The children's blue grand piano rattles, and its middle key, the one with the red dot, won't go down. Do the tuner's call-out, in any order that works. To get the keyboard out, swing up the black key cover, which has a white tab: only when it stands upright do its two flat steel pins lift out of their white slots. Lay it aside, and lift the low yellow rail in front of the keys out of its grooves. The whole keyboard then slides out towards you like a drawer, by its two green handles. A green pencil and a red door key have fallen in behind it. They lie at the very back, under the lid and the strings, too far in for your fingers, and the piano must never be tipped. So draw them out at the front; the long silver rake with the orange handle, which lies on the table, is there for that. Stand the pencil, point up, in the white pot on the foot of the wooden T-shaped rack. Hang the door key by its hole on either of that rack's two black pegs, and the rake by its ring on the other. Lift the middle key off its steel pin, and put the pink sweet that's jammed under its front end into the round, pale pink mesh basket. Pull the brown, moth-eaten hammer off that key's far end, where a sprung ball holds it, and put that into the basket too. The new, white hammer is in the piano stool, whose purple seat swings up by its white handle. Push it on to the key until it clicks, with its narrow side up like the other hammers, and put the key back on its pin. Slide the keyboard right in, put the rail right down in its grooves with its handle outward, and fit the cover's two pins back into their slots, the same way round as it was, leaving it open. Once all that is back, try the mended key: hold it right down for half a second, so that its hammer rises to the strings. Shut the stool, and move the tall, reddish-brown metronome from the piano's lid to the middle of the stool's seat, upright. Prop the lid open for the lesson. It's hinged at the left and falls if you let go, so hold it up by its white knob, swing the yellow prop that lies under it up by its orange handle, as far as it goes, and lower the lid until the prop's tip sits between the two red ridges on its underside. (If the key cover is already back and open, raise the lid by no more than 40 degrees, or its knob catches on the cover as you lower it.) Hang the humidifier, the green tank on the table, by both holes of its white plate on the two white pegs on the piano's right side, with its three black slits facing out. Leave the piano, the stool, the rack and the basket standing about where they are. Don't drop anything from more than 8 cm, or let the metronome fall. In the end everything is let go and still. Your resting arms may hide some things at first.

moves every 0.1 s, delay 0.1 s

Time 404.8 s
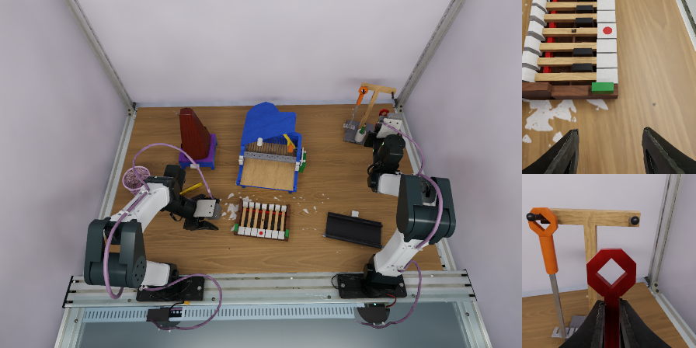C561 R606695414518508598598496482009 L472724333570571490488498401043

R515474507512505500492
R512475505510505500492
R511476503509504499492
R511476503509504499492
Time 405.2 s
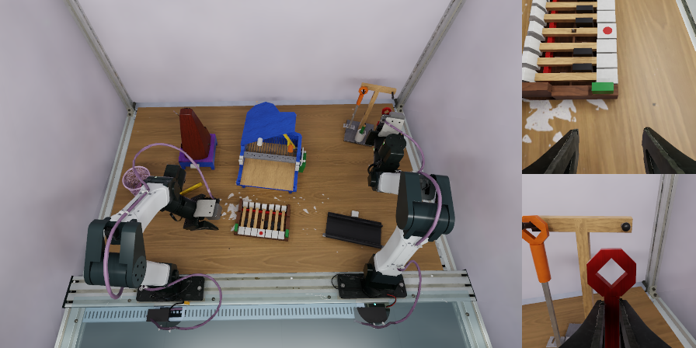C561 R608694415520505598598498480009 L472724333570571490488498401043

R511476503509503499492
R510476503509503499492
R509479503508503499492
R505487502505502499492
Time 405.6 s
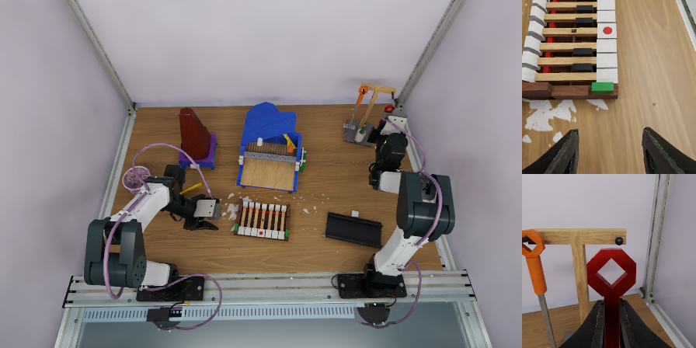C561 R610690416522500598598499478009 L472724333570571490488498401043

R502495501
hold
R500503500
R500503500
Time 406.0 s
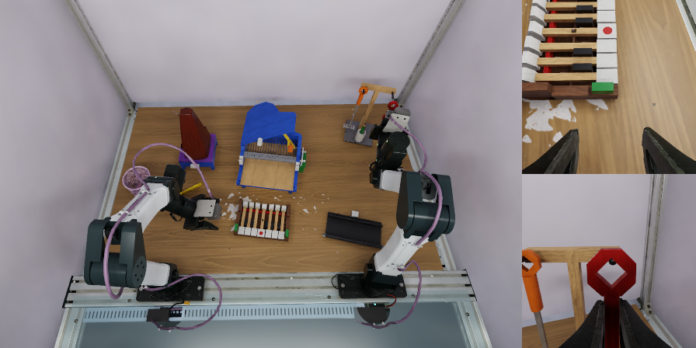C561 R610687416523496597597499477009 L472724333570571490488498401043

R500503500
R500503500
R500502500
R499502500
R499502500
R499502500
R499502500
R502503507
R504504512
R505504513
R504504513500500500492
R503503510
R502501511
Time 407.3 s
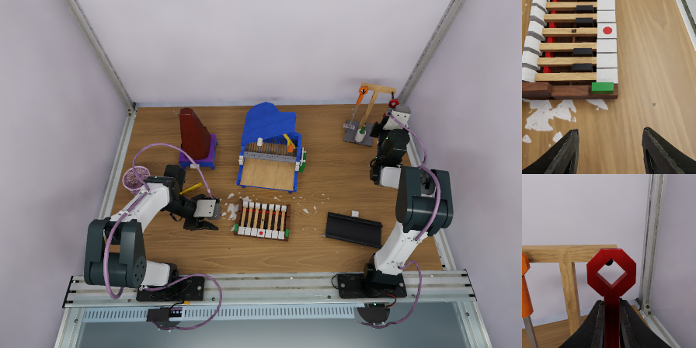C561 R612689420524497597597499476009 L472724333570571490488498401043

R501500509
R501498508
R501498508
R501499509
